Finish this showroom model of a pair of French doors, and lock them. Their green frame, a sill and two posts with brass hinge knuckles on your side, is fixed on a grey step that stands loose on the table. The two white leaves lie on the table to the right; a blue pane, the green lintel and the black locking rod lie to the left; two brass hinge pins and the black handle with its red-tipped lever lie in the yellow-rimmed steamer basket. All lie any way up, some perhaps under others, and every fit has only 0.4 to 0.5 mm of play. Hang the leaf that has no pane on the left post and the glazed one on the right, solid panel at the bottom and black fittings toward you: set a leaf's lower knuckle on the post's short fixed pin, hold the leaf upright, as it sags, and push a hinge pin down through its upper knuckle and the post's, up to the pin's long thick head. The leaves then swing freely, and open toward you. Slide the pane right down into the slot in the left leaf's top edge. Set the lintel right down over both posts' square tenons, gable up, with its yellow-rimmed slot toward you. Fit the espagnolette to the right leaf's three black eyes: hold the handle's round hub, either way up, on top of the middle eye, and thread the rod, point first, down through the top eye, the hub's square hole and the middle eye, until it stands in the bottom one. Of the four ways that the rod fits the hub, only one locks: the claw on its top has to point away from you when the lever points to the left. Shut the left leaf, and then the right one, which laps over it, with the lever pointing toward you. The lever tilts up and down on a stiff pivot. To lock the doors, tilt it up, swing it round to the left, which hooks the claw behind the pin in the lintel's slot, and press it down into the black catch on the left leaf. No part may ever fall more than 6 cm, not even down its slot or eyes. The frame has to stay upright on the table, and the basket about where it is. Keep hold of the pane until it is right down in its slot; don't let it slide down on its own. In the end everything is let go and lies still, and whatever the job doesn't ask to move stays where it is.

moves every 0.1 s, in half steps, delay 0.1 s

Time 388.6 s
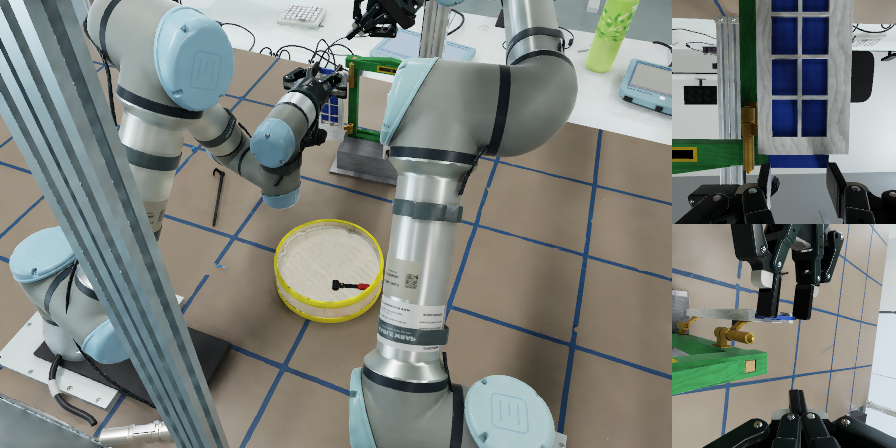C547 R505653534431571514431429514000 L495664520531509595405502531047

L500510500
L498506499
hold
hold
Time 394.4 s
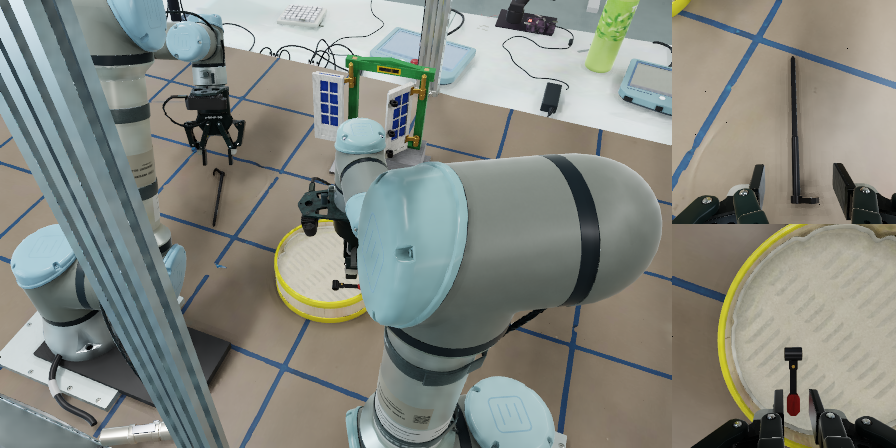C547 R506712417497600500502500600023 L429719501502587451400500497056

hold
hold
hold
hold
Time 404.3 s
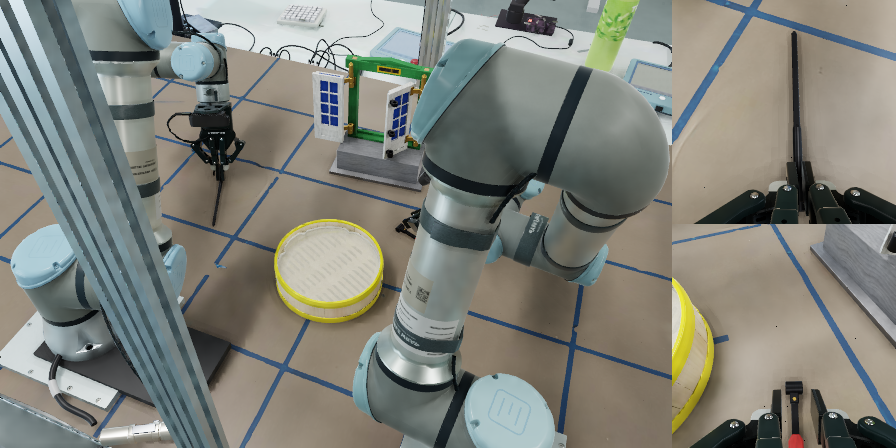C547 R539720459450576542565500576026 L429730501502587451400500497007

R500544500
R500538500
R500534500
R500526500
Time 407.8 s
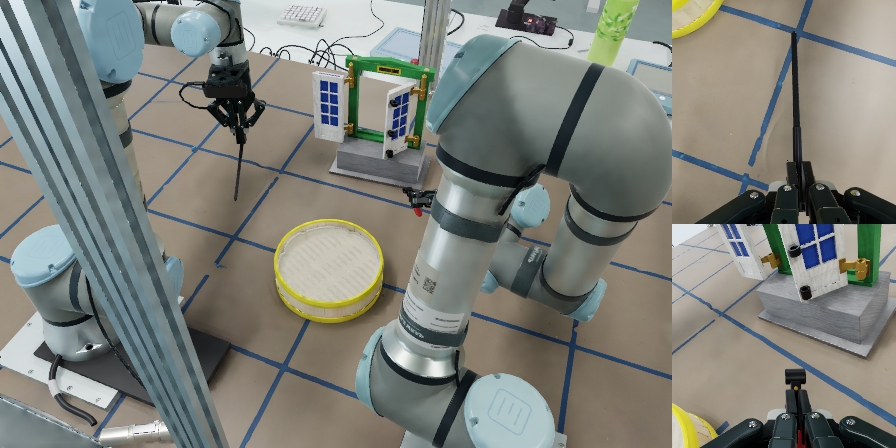C547 R539706465453556568588532534006 L448698500504598482400504504007

R498410560499558611495 L654358486562512490493
R497412564497548615495 L655358484563512489493
R492416570495538621495 L655358484563512489493
R486420576493528627495 L656358486563512489493
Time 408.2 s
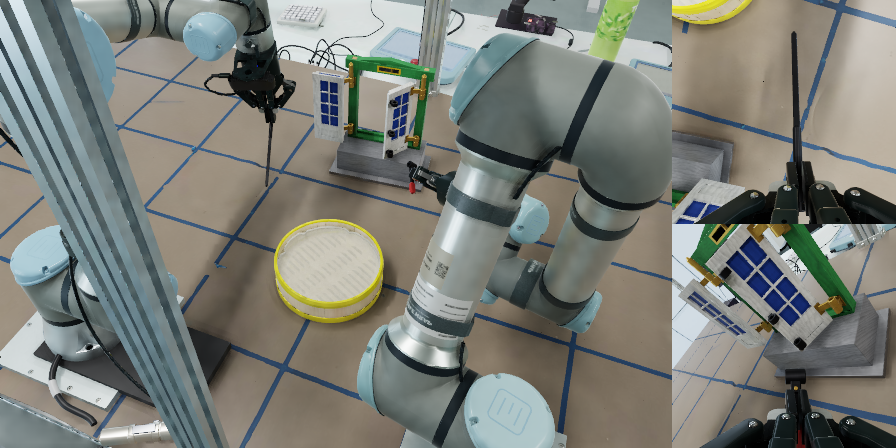C547 R539695472453536581573567512006 L466682498507600507401506510007

R476438582488516628495 L656356486563510489493
R463454587486506631495 L656354486563510489493
R453476589486500618495 L656354486563510489493
R445492590487494606495 L658352484563510489493
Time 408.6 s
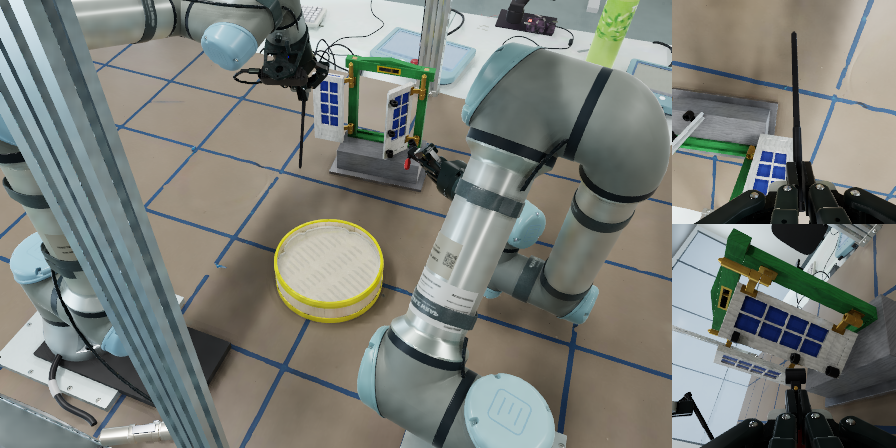C547 R538688480450517585540592505005 L484666497512594532402507516007

R444504582490492581495 L658352484563512489493
R444512573491492559495 L658354484563512489493
R457512552495494536495 L658354484563512489493
R471510533497496519495 L658356484563510489493
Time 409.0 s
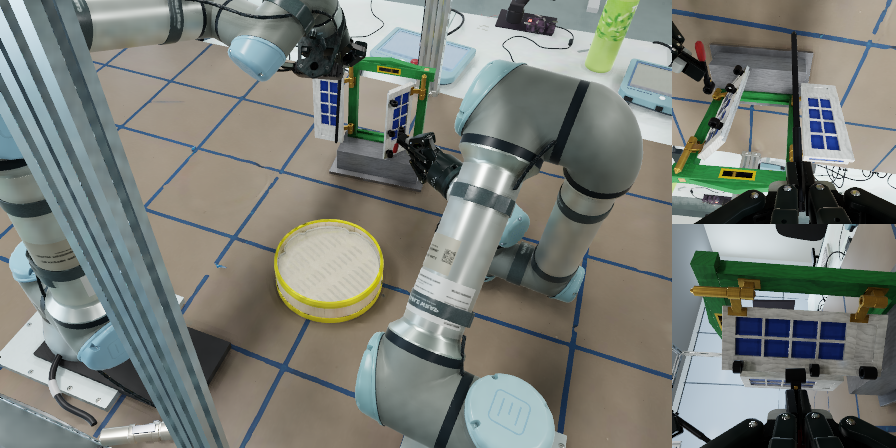C547 R533687490445503583507600501005 L503649495517582555403505522007

R484506518499498510495 L658362487562510490493
R492502509 L657368489560510489493
R496502505 L622416504553508491493
R500500503 L589462517548508491493
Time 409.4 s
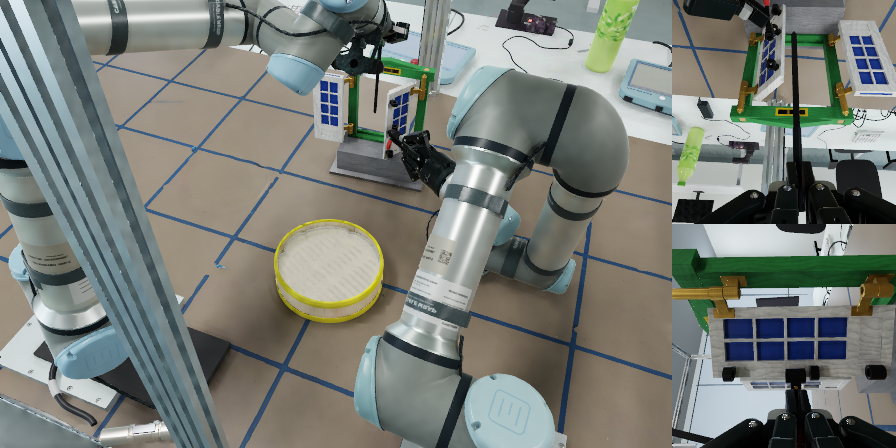C547 R530688492444500583500600500005 L522633494523565573404503528007

L548500524532506494493
L519524527521504497493
L504528520511502499493
L499520513
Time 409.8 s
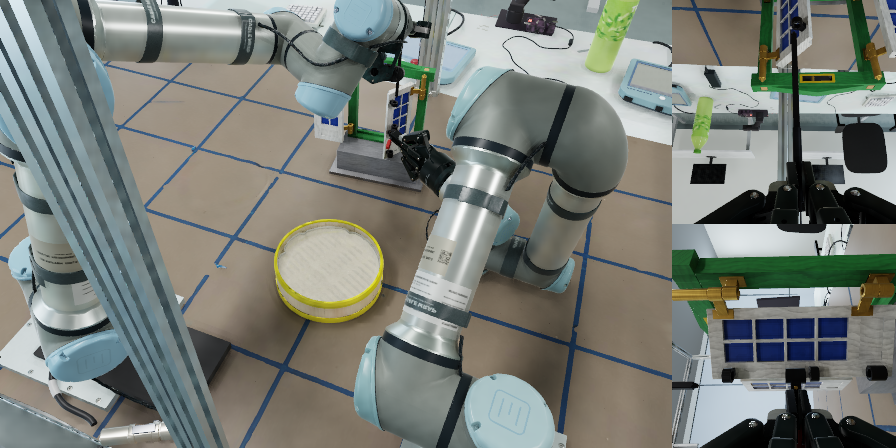C547 R530688493444500583500600500005 L530631497527552581405501531007

L498512509
L498506506
L497502503
hold
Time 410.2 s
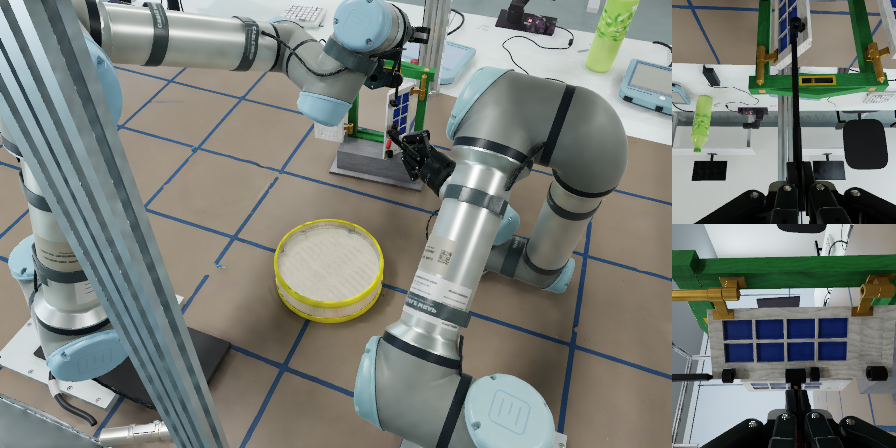C547 R530688493444500583500600501005 L530633498527550582405500531007

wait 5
R497500503 L500502500
R496502505 L500504500
R496502505 L500506500
R495504506 L499506502
R493506508 L499508502
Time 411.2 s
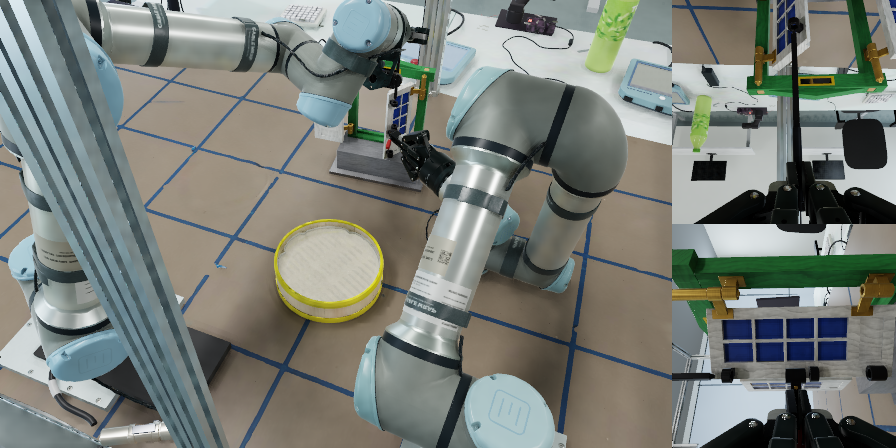C547 R530688493444500583500600500005 L530633498527550582405500531007

R495508506 L500510503
R495506506 L502510501
R499506504 L502510501
R499504504 L502510501
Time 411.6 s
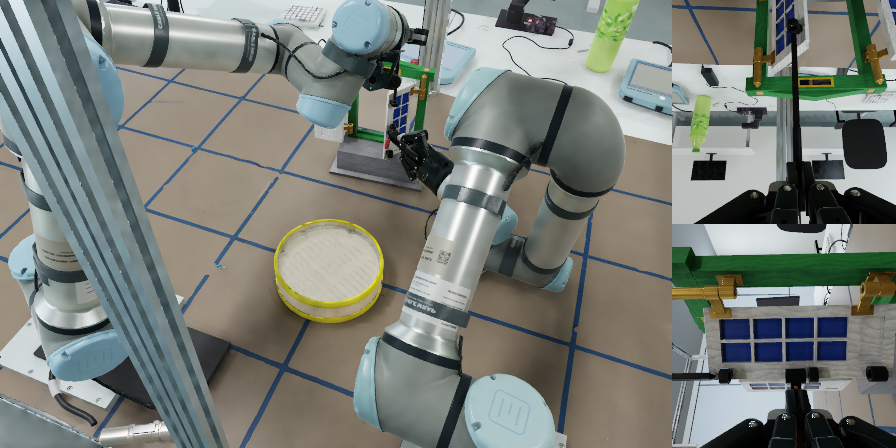C547 R529689494444500583500600501005 L529634498527550582405500531007

R500504503 L500510500
L500510500
L501510498
L503510500
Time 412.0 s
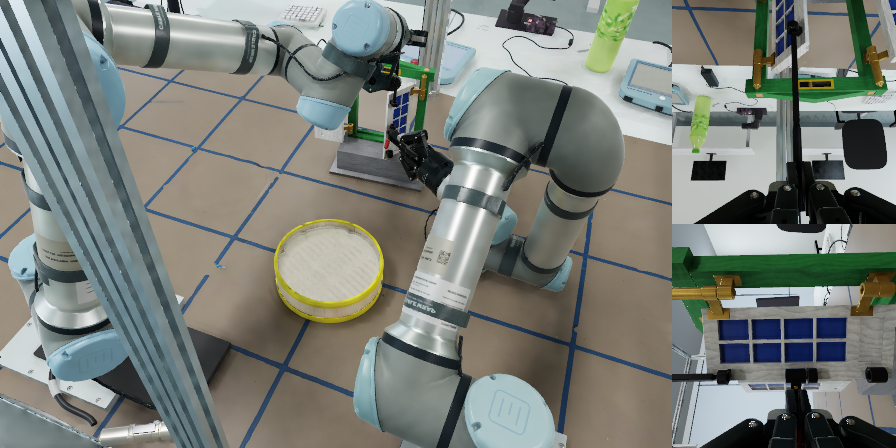C547 R529689494444500583500600500005 L529635498527550582405500531007

L503510500
L503510500
L503510500
L501510498
